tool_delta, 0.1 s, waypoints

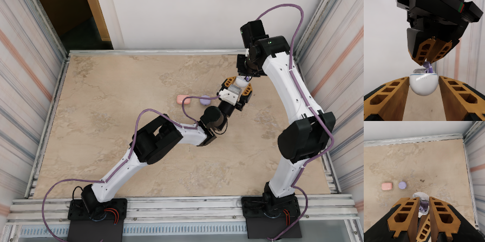R 239 696 603, 9 88 47, 99 -5 -11, 15. L 220 735 580, 52 -36 78, 82 -4 -57, 49. Camera 950, 0 87 50, 100 -1 0

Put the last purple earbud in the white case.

R509502495502501501496 L494514496494498500457
